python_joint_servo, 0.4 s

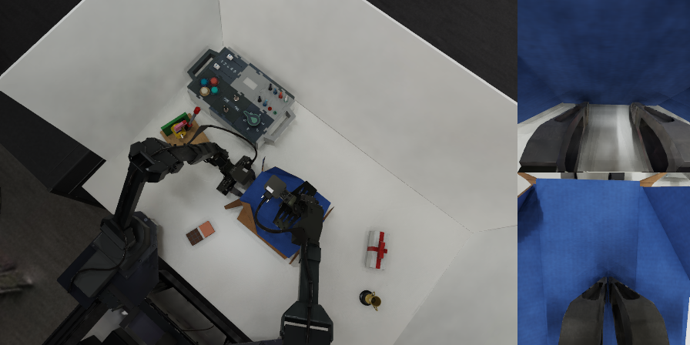R joints 29 22 5 19 53 -70, 382 -8 153, 3 34 -94, 100 1 3, 0. L joints -3 39 27 -74 53 148, 360 119 13, 0 -77 -64, -100 -1 1, 47. Camera 205 -39 1269, 17 13 -98, 64 -77 1
right.servo_j([0.511, 0.379, 0.091, 0.323, 0.922, -1.230])
right.gripper.move(0.000)
left.servo_j([-0.048, 0.676, 0.464, -1.288, 0.926, 2.583])
left.gripper.move(0.047)

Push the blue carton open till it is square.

right.servo_j([0.489, 0.402, 0.110, 0.314, 0.925, -1.241])
left.servo_j([-0.042, 0.676, 0.461, -1.283, 0.928, 2.575])
left.gripper.move(0.050)
